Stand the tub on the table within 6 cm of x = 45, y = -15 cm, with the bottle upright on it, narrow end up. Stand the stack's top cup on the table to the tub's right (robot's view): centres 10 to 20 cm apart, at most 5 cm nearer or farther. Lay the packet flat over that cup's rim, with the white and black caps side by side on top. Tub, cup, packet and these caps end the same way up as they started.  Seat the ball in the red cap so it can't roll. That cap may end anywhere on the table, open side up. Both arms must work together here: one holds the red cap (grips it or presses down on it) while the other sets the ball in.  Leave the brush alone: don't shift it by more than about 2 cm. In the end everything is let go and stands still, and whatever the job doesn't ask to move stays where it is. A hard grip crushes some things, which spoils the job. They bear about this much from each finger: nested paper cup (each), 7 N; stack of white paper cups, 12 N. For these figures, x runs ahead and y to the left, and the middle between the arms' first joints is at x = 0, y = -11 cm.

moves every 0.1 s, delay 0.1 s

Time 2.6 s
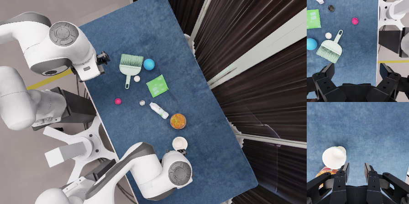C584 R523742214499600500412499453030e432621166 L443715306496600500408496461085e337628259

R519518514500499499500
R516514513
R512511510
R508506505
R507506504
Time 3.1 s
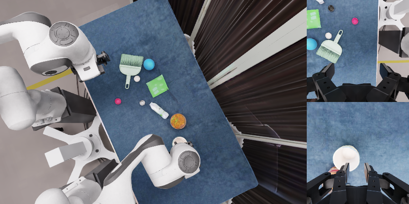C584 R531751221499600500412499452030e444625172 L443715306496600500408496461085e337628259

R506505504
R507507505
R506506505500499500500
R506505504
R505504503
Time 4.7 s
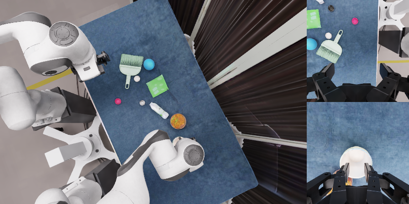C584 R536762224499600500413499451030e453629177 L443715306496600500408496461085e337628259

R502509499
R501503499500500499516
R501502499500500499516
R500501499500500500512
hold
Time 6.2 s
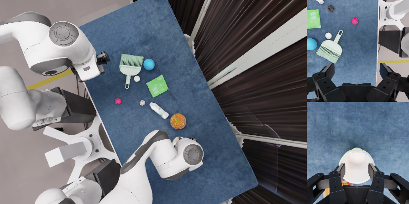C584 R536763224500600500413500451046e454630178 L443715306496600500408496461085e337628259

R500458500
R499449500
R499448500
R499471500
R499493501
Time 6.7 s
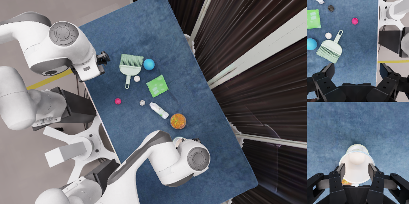C584 R537741224500600500413500451046e444625173 L443715306496600500408496461085e337628259

R499507500
R501503501
R501497501
R500498500
hold
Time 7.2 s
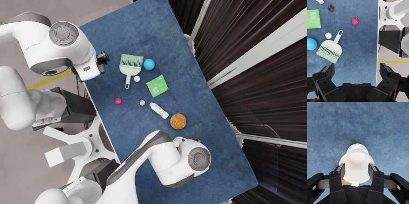C584 R536741224500600500413500451046e442624172 L443715306496600500408496461085e337628259

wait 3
R492493501
R484487501500499499500
R472487500499498500500
R467492499
R468502500500498500500
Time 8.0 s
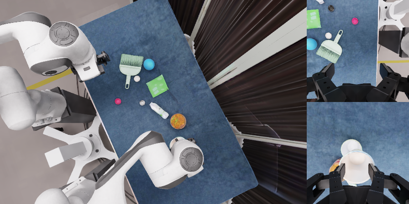C584 R527737224499600500414499450046e436622169 L443715306496600500408496461085e337628259

R469506501
R472515500500498500500
R475521500
R481526501500499499500
R483528501501498499500
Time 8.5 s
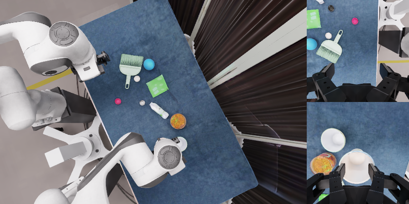C584 R513745224500600500415500447046e430621167 L443715306496600500408496461085e337628259

R485530501
R486529501500498500500
R493517502
R494514502
R495514501
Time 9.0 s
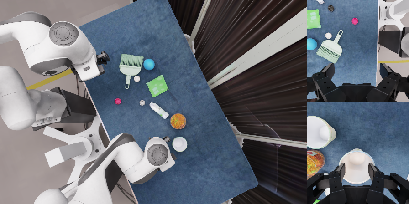C584 R507756225500600500417500445046e433622170 L443715306496600500408496461085e337628259

R492520500
R495512501
R499507501
R500507501
R499511501500499500500
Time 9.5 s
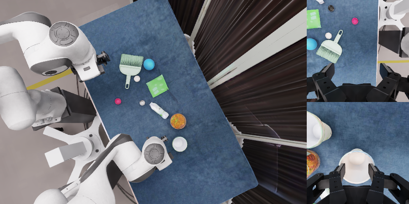C584 R504763225500600500417500445046e436622172 L443715306496600500408496461085e337628259

R499510501
R500507501
R500504500
R500506500
R500507500
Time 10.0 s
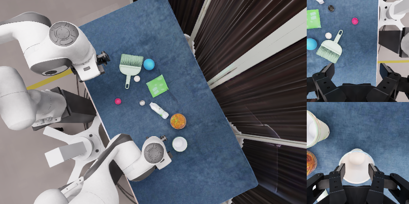C584 R504766225500600500417500444046e438623174 L443715306496600500408496461085e337628259

R501506500
R501503500500500500494
R501500500500500500494
hold
hold
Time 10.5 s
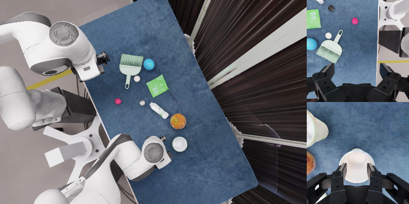C584 R504768225500600500417500444040e439624174 L443715306496600500408496461085e338627259

hold
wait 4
R500491501 L508507501499495500460
R500482501 L517514501498489501460
R498478510502495499500 L526521502497486502460
R496483518503489499500 L529522503496484502460
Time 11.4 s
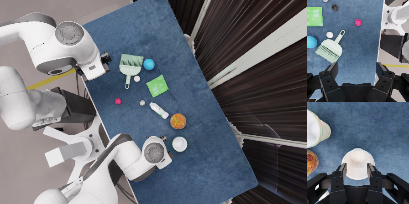C584 R504762226501600501419501441040e437623173 L448720306495600496414494449062e345625262

R494492525504487500500 L528520503496484501460
R496495526504486500500 L527520503497484501460
R497497528504485499500 L528521502497484501460
R496500529504485499500 L529522502497484501466
R495502529505485499460 L528522503496484501475
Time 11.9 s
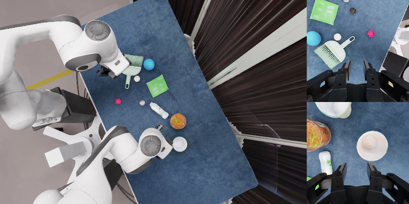C584 R502759240501600508439507421040e435623174 L463732308495599489434488425016e365620270

R497501528505485499460 L528521503496484501485
R497500529505485499464 L528521503496484501494
R496501530504485499474 L528521503497483501500
R496503529504485499484 L528522502497483501500
R497504528505485499493 L528521502497484501500
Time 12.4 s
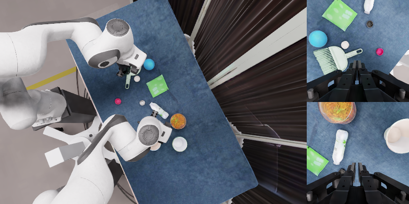C584 R500759255500599516465514408001e439625179 L477743309498598481461482410001e383622279

R497505527505485499500 L528522502496484502499
R497507527505485499500 L528522503496484502499
R497510526504485499500 L529522503496484501499
R497511526505485499499 L529521502497484500499
R498512525505484499499 L528521502497484501499
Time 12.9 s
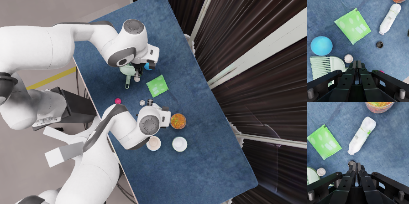C584 R498763269496597523493522403001e446629186 L491755310502597475491475404001e399627287

R497513525505484499499 L528522502496484501499
R497515525504485499499 L529522503496484501499
R497516525505485499499 L528522503497483501499
R498515523505486499499 L526520502497485501499
R500512518504489500499 L522517501497488501499
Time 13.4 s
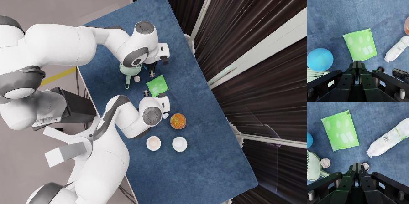C584 R496771282491595529522530407001e454635191 L504766311508595470521469407001e411634292

R499508515503491500499 L517514503498490501499
R499503509501495500499 L510506502499495500499
R499503507501496500499 L509505500499496500499
R499504507501496499499 L509506501499495500499
R499506508502496499499 L510509502499495500499
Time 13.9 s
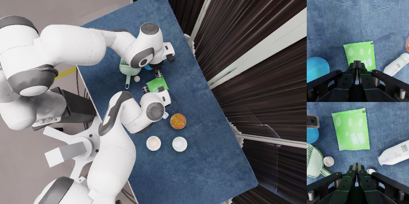C584 R495774287488595530533532411001e459639194 L510770312511594469532467411001e417639295

R500505507502496499499 L508508501499495500499
R500503506501497500499 L506505501499496500499
R500502506501497500499 L506504501499497500499
R499503505501497500499 L507505501499496500499
R499504505501497500499 L507506501499496500499
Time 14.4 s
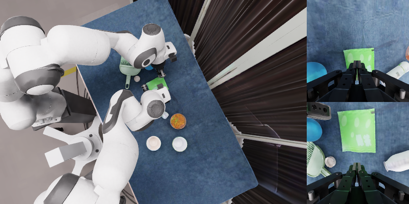C584 R495776289487594531539533414001e462641195 L513773312513594468538466414001e419641295

R501502503 L505504501
R501500502 L502502501
hold
hold
hold
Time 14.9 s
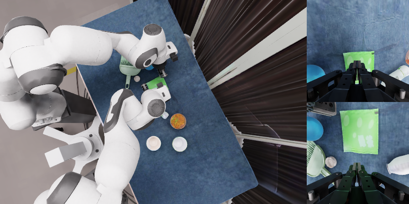C584 R495777290486594531540534415001e463643196 L514774312514594468540465415001e420642296

hold
hold
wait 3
R499503503 L507504497
R499507507 L513509494
R498513511 L520515490
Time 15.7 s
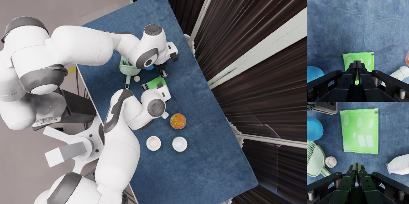C584 R494777291486594531540534415001e463644197 L517775311514594468540465415001e423645296

R499518513 L522517490
R500517508 L519517493
R501515503 L513519496501500501499
R502510500 L505516499
R502507501 L502511500
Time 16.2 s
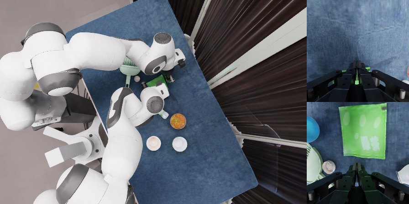C584 R494785294486594531540534415001e466648200 L525785307513594468540466415001e429652296

R502505502 L500504501
R502505501 L499502501
R504504502 L497502499
R505502503 L495501498
R506501504 L494500497
